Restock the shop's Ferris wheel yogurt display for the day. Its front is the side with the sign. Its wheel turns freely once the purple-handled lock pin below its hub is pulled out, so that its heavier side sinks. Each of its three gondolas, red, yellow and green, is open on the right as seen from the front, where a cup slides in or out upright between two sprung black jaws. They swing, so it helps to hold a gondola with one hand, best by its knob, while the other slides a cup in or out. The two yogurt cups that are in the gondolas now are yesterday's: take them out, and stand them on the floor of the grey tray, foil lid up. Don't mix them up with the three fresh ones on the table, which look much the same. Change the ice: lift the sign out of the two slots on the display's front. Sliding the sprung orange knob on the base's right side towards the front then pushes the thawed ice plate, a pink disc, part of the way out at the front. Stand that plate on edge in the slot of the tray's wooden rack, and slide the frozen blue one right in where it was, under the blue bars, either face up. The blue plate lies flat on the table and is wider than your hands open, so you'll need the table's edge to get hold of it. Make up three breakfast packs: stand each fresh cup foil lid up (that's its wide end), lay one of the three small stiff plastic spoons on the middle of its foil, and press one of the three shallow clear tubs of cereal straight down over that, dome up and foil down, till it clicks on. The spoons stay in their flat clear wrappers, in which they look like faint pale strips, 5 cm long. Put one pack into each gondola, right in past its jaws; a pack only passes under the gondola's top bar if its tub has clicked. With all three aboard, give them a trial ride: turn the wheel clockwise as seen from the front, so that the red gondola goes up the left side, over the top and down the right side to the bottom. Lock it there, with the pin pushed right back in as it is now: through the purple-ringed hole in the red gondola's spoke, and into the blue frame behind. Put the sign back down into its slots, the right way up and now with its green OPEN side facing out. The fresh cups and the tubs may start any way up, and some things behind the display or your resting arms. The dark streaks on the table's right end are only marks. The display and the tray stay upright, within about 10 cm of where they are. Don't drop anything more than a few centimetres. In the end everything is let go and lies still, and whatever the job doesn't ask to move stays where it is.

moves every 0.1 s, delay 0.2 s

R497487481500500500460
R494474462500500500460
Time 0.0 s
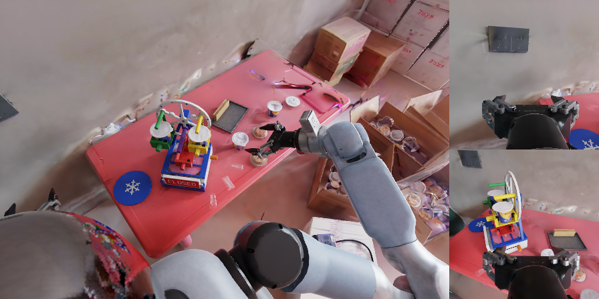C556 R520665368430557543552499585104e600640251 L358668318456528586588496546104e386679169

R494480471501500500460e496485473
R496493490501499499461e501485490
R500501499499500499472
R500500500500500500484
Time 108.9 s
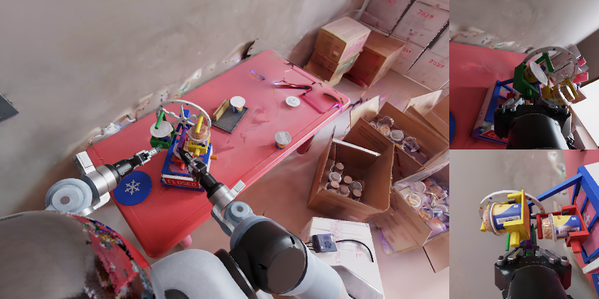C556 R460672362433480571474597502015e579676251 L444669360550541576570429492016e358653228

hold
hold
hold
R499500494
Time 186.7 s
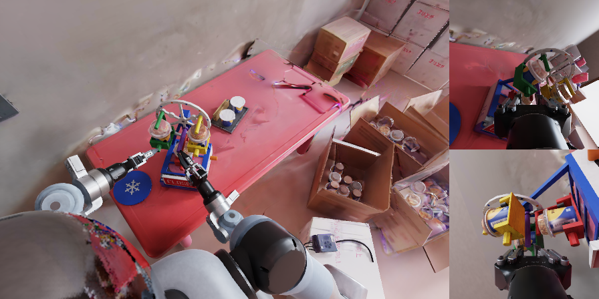C556 R460672359441461571451587506023e574681252 L441667356550542576570429493032e354647224

R498499493 L496495496
R498498494 L496495497
R499497494 L498496499
R499495493 L498497500
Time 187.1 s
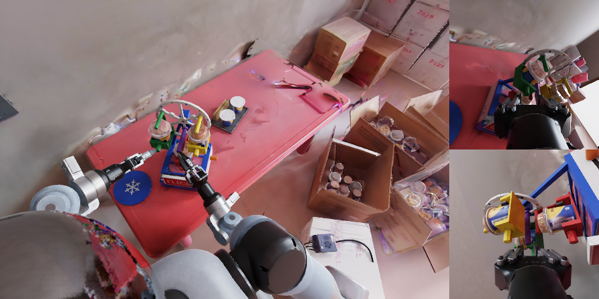C556 R461673358441461571451587506023e575680251 L440665354550542576570429493032e354647222

R499495493 L499497500
R499495493 L499497500
R499495493 L499497500
R499494493 L499498500
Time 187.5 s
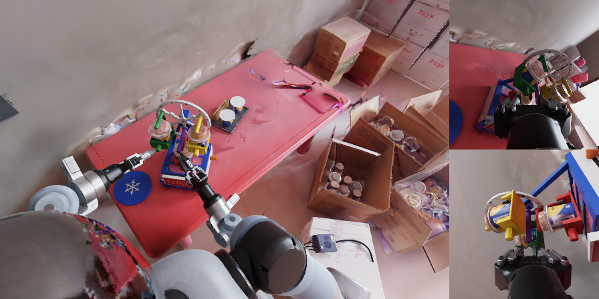C556 R461672356441461571451587506024e575680250 L440665354550542576570429493032e353646222

R499495495 L499498500
R499495496500499500506 L498498500
R498494497500499500506 L498499501e498495499
R499493498501499500505 L499499501
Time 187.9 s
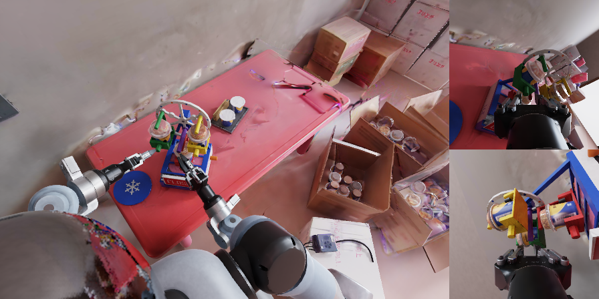C556 R461671355441461570451587506024e576679249 L440665354550542576570429493032e353646222

R499495498
R499497498 L498499501
R498497497 L498499501
R498497497 L498499501
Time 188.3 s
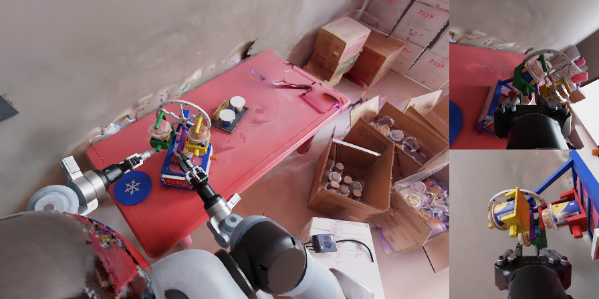C556 R461670355440461570451587506029e576678249 L440665354550542576570429493032e353645222

R499498498 L498499501
R499499498 L498499501
R499499498
R499499498
R499499498
R499499499
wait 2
R500501500501500499500e501499501
R504506501505500493500e506496504
R509514503510501485500e514490509
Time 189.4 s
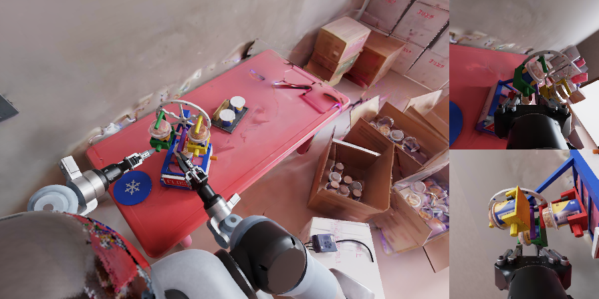C556 R461669354440461570451587506029e577678250 L439664354550542576570429493032e353645222

R515522506515501478500e520483514
R519527507520499473500e525478519
R524532510523498469500e527474524
R528535512526497466500e528469528
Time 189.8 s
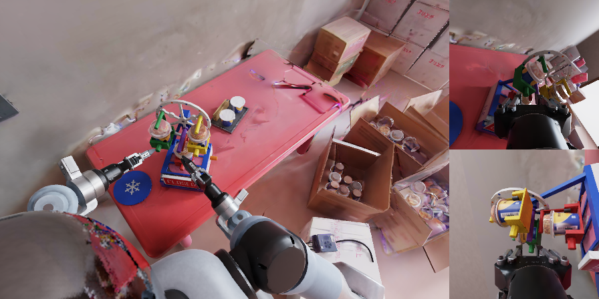C556 R464675355430464562472593523029e583673254 L439664354550542576570429493032e353645222

R530536513528494464500e527466531
R533536516530492463500e525463534
R535535519530490463500e521462536
R536534521529488464500e517462537
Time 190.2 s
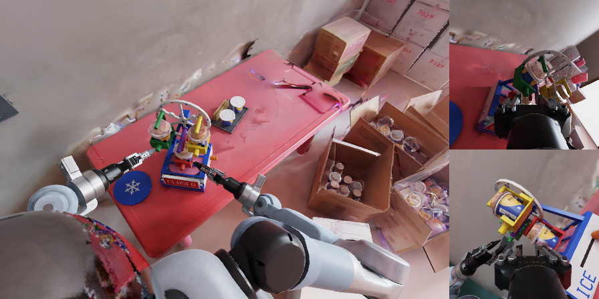C556 R474688358412481544512580559029e593660266 L439664354550542576570429493032e353645222

R537530524528486467500e513464538
R537526526525486469500e509466537
R535522527522487472500e505469533
R530516525519488477500e502473530
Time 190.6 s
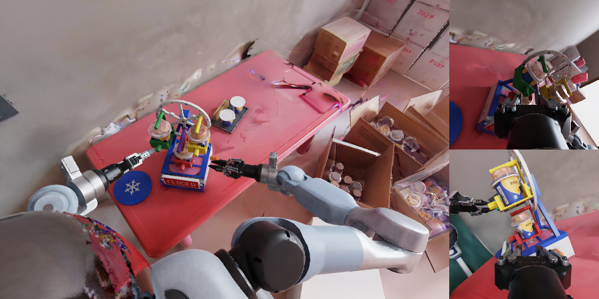C556 R487701365404513524527537589029e600646281 L439664354550542576570429493032e353645222

R525511523515490481500e500479525
R520508518511492486500e499485518
R512504512507495492500e499491511
R506502506502499497500e500497504
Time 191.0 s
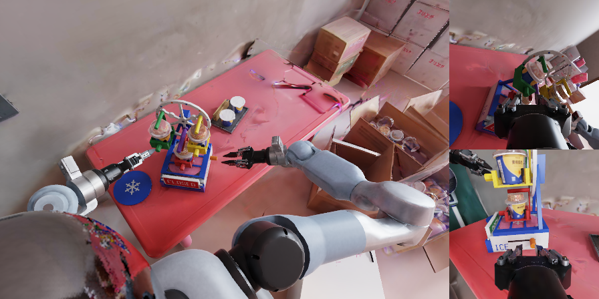C556 R498708374409538514518505598029e601636292 L439664354550542576570429493032e353645222

R502500502
hold
hold
hold
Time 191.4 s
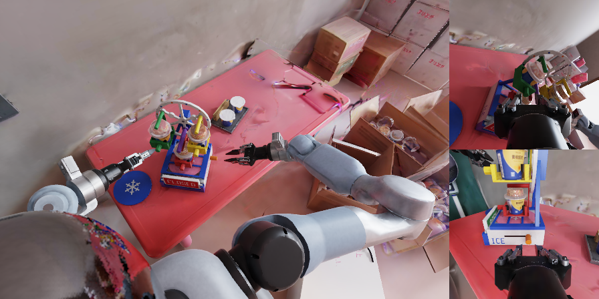C556 R500708376410542513515501599029e601634294 L439664354550542576570429493032e353645222

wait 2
L502498500502501501500e499497501
L506493503505504504500e497488505
L511488504508509509500e495475511
L514484505511513513500e493462516
L514484502512515517500e494451516
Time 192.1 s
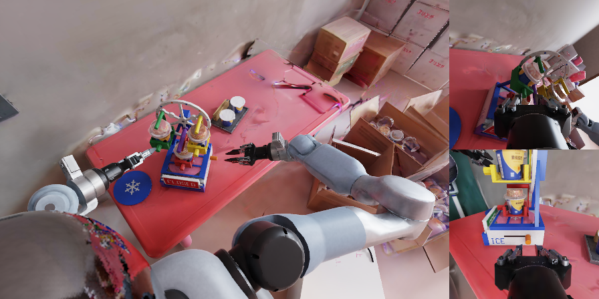C556 R500708376410542513515501599029e601634294 L441662355551539576572432486032e352641223

L511489498512517521500e495443515
L506494494511518523500e498437512
L497500491509518524500e502435507
L488505488507517525500e505437502
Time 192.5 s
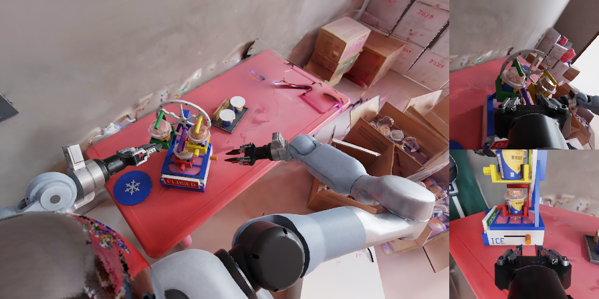C556 R500708376410542514515501599029e601634294 L446656355559540571580456458032e350622229

L480508487504514523500e508442498
L476508487501511520500e509451496
L476506490500508516500e508463495
L483504494500504510500e506477496
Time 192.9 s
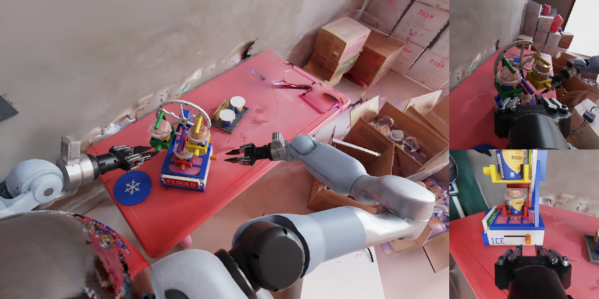C556 R500708376410542514515501599029e601634294 L442657349559553561577486437032e352599230

L492503497500501504500e503490498
L499503499
L501502499
L501502499
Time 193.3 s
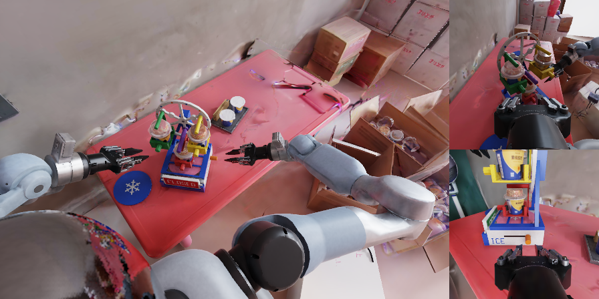C556 R500708376410542514515501599029e601634294 L437658347556560558574495433032e354590228

L501501499
hold
hold
L501502499
L501502499
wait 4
L502502500500502500500e501500503
L504505503500505500500e503501510
L505511508499509501500e505502520
L506517510498513501500e508505529
L507523510498515502500e511507534
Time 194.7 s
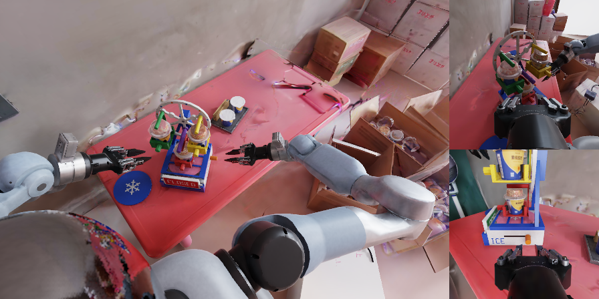C556 R500708376410542514515501599029e601634294 L439660347559560554570495429032e355590231

L504529507497517503500e513509537
L503533501495519504500e516510538
L498534498494519505500e517511537
L495532495494518506500e517511534
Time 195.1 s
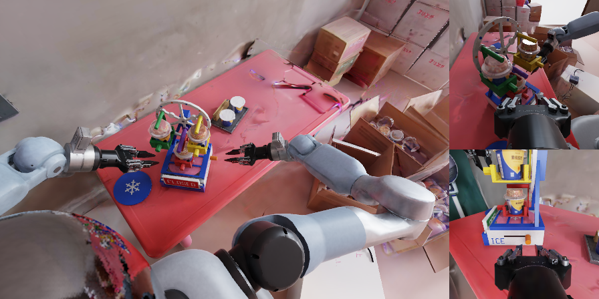C556 R500708376410542514515501599029e601634294 L443670348569564535550494413032e359593245

L492528495494515506500e516511528
L492522495495511504500e512509521
L494513498497506502500e508505512
L495506501e503502504
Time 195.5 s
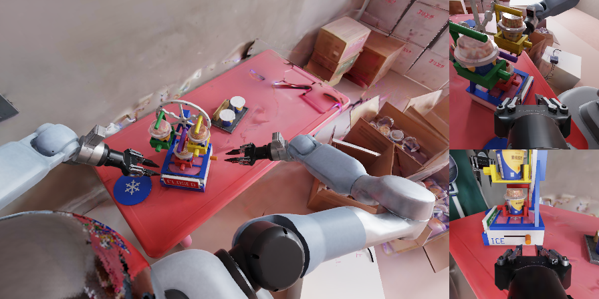C556 R500708376410542514515501599029e601634294 L442682345569571510526489404032e365597257

L498500502
hold
hold
hold
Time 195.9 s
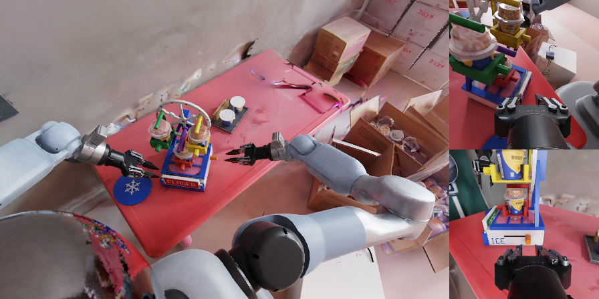C556 R500708376410542514515501599029e601634294 L441685344569572507523487404032e367599260

L501500504502503500500e501505503
L507504510505510499500e505521512
L512510516508516497500e511540522
L510519518508519497500e516554525
L502528515507518497500e520559523
L498530511504513497500e520553518
